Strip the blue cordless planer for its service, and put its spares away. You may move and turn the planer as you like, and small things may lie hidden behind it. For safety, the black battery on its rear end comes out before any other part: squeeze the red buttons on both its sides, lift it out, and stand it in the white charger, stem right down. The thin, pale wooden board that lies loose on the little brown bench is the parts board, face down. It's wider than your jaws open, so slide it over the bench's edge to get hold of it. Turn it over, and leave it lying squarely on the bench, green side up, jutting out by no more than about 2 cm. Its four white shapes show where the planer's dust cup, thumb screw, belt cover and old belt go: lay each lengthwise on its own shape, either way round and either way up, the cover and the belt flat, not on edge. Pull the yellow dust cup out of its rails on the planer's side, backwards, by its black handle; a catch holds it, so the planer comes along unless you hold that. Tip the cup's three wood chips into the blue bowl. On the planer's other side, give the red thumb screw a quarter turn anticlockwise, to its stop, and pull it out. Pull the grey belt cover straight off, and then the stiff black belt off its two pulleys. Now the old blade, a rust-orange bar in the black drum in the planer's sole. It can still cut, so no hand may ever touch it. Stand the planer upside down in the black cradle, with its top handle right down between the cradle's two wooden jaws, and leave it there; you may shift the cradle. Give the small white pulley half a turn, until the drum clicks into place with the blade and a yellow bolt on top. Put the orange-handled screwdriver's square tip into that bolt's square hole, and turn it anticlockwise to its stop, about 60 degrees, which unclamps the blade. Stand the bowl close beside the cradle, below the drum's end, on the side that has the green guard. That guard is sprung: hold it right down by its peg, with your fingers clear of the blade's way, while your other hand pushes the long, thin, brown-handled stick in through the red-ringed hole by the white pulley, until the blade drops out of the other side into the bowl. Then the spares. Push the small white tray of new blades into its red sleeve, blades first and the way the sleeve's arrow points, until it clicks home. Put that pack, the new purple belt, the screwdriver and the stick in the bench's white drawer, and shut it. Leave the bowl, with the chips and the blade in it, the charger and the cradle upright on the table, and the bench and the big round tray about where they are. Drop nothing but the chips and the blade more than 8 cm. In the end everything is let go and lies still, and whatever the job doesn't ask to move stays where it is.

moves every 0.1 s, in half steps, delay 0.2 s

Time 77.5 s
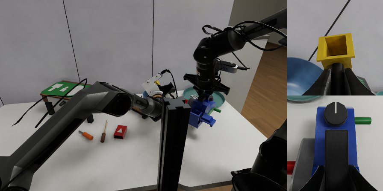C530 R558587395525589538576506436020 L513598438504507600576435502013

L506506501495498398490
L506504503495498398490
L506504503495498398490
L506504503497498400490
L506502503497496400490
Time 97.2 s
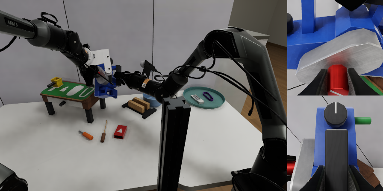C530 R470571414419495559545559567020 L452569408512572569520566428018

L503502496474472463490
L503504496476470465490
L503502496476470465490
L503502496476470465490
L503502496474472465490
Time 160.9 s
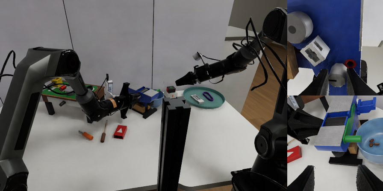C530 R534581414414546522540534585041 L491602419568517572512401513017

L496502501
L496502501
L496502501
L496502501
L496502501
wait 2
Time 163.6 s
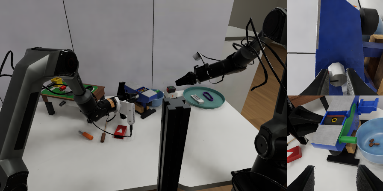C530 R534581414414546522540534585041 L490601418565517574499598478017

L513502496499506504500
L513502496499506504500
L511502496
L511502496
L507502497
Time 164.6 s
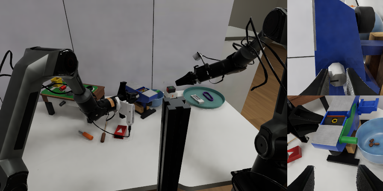C530 R534581414414546522540534585041 L490601418566518573493598483017

L504502499
L502502498
L502502498
L502502498
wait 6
L502502498498500500514
L502502498498500500513
L500498500500500498508
L491490505
L491490505
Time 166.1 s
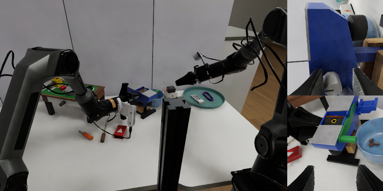C530 R534581414414546522540534585041 L492603417567520571491598481029

L491490505
L493490505
L495492503
L495496503
L496498501
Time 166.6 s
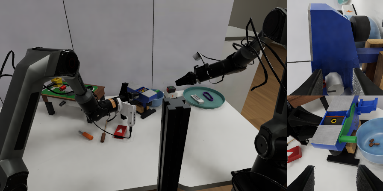C530 R534581414414546522540534585041 L492602417567519571492598482029

hold
hold
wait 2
L479496478
L459492456
L454488451
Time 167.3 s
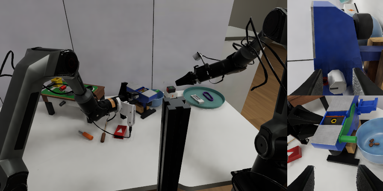C530 R534581414414546522540534585041 L491602417567518572493598482029

L473482471
L492482486
L501484496475494469500
L502488498444488437500
L504488499420482411500
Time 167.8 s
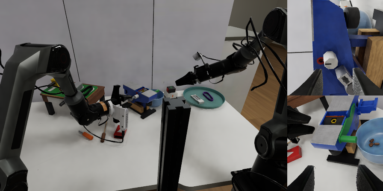C530 R534581414414546522540534585041 L484602411566519572495598479029

L504488499411480403500
L504490499410480401500
L504490499410480401500
L494500489438484449500
L483508479466492496500
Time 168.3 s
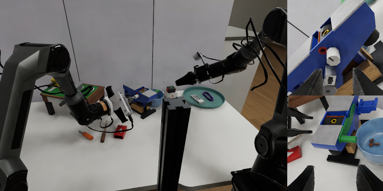C530 R534581414414546522540534585041 L484601411567519572545567441029

L474516473488500532500
L471520469494504546500
L467522468495504550500
L467522468493504552500
L465522470493504552500
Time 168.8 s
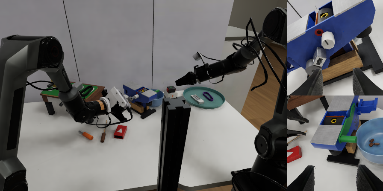C530 R534581414414546522540534585041 L480603407562534571555545430029

L465522470493506552500
L467520470493506552500
L469518468493506552500
L471516469491508551500
L467516468491506549500
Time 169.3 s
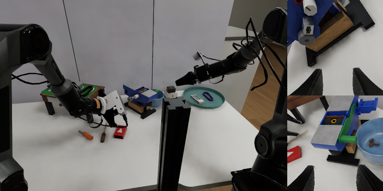C530 R534581414414546522540534585041 L473607402549556567536557426029

L465516470489506549500
L463514469489508549500
L461514469486510548500
L461512469484512548500
L460508471482514546500
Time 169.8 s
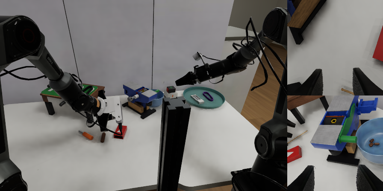C530 R534581414414546522540534585041 L465611395530574561512560421029

L460504475480516543500
L458502474479518539500
L456500474475524536500
L456500472470526531500
L454498474469524529500
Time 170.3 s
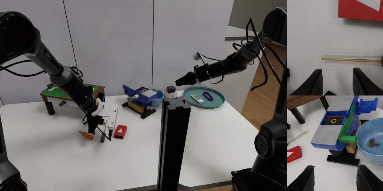C530 R534581414414546522540534585041 L457614389511587548486549414029

L452498473467526527500
L452498473465528524500
L454500474466528520500
L458504472468524519500
L466504476473520516500
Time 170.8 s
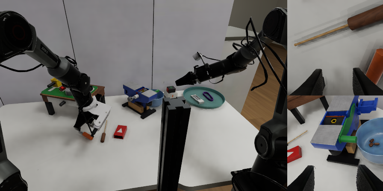C530 R534581414414546522540534585041 L448614385501596528463527411029

L479504480480512509500
L482502485483512507500
L482502485484512507500
L480502486484512509500
L480502486484510507500
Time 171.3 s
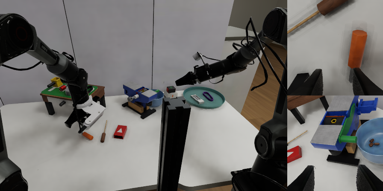C530 R534581414414546522540534585041 L443614383497599517453513413029

L480500486483510507500
L478500486484512509500
L486500487487510506500
L490500490491506505500
L493500493493504503500
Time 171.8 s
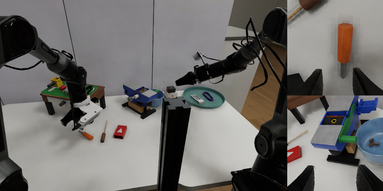C530 R534581414414546522540534585041 L439614381494599509448504415029

L495500493495502503500
L497500493495502503500
L497500493495502503500
L497500495
hold
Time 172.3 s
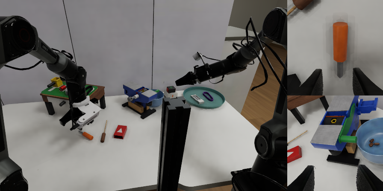C530 R534581414414546522540534585041 L438614380493599507446502416029

hold
hold
hold
L500518500
L498534502498502500500
L497542504
